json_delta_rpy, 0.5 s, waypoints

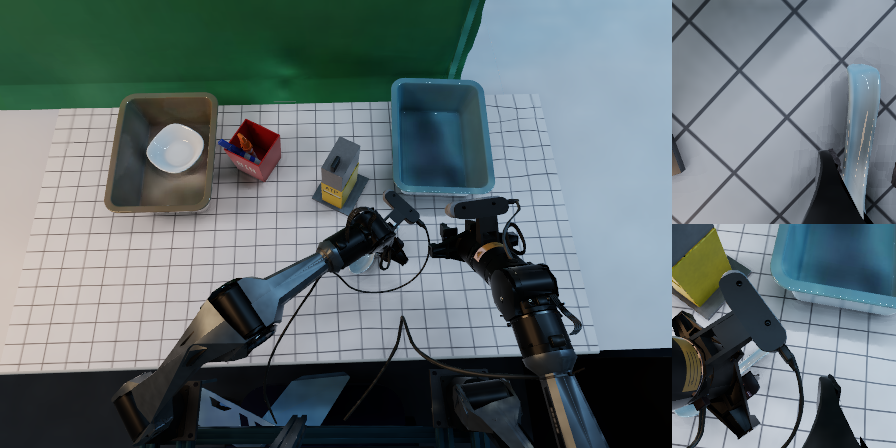R 292 -263 207, 64 8 -77, 12 -99 0, 39. L 323 -156 29, 19 -22 -96, -74 -68 1, 36. Camera 73 -32 878, 33 -2 -94, -3 -100 1

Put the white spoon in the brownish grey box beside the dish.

{"right": {"position": {"x": 0.0, "y": 0.2, "z": 0.0}, "rotation": {"roll": 0.0, "pitch": 0.0, "yaw": 0.1}, "grip": 0.40}, "left": {"position": {"x": 5.0, "y": -1.0, "z": -8.7}, "rotation": {"roll": -0.3, "pitch": -1.1, "yaw": 0.4}}}
